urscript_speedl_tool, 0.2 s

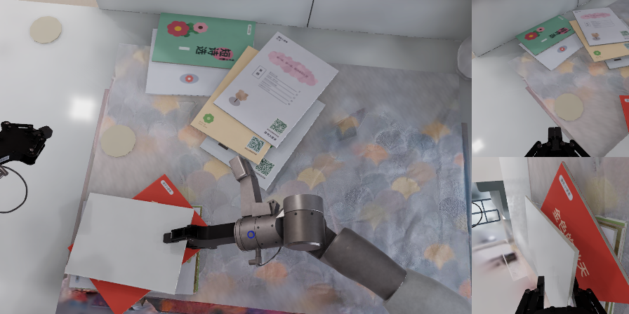R -113 902 153, -88 47 -3, 47 88 -10, 33. L -351 820 341, 58 56 59, 71 0 -70, 0. Camera 962, 0 94 34, 100 0 0

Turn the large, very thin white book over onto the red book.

speedl(in_tool([0.011, 0.057, 0.011, -0.54, 0.04, 0.09]), a=5) # right
rq_move(136) # right
speedl(in_tool([0.000, 0.000, 0.000, 0.00, 0.00, 0.00]), a=5) # left
rq_move(255) # left
